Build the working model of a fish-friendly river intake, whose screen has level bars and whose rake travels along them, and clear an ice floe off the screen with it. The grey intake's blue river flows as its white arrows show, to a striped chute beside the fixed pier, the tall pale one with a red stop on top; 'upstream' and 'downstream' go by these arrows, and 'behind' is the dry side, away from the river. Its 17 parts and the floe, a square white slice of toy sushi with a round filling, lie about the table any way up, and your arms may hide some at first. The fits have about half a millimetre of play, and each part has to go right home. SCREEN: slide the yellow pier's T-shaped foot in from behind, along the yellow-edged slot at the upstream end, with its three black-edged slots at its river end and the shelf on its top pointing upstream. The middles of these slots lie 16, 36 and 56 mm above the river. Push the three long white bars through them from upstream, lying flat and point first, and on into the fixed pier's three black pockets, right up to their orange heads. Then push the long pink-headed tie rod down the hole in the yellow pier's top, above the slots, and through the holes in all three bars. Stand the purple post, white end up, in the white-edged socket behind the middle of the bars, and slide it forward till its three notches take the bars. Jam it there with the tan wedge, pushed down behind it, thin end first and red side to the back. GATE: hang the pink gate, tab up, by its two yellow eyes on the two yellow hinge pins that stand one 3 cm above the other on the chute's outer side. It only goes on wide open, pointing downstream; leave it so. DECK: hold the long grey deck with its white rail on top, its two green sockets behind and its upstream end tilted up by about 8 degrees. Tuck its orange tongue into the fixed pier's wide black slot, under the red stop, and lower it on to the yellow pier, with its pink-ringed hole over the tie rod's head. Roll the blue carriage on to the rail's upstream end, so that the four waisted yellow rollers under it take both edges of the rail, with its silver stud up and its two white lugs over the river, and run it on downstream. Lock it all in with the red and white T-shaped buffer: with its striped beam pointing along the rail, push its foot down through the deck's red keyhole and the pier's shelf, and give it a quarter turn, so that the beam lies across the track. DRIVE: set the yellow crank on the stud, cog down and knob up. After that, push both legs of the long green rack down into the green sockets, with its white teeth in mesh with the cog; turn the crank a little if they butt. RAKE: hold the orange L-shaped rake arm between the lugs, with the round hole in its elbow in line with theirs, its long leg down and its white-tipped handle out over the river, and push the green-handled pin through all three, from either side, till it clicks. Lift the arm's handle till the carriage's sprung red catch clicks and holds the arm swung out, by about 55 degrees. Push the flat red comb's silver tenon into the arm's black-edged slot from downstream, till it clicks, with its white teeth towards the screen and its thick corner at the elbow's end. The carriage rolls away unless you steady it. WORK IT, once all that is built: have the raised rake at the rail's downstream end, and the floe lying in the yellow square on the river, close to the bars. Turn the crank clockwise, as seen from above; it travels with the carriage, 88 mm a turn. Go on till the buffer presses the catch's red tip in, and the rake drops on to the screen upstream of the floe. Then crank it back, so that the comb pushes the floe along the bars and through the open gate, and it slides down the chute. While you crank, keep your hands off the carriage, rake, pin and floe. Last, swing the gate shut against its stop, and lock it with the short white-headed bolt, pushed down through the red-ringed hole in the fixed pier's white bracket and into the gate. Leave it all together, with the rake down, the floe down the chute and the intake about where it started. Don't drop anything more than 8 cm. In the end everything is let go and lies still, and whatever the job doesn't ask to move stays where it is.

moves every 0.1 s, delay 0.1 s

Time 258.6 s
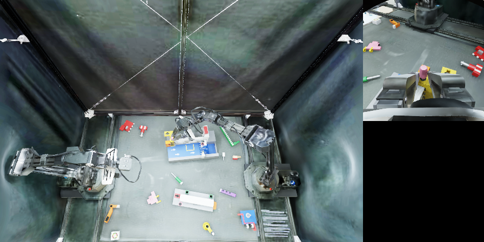C563 R495771360422549461546503411012 L440741309530595498503501600029

R500508498
R500509498
R500509498
R500500500500500500490
R500500500
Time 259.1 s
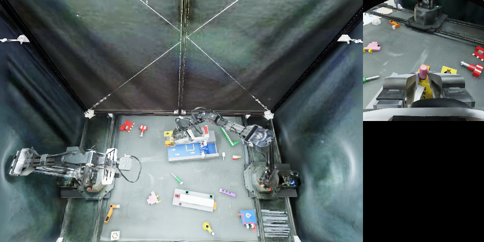C563 R495772360421548461546503411012 L440741309530595498503501600029

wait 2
R501502500
R502503499
R502503499
R503504499
R502504498
R502504499
R502505499
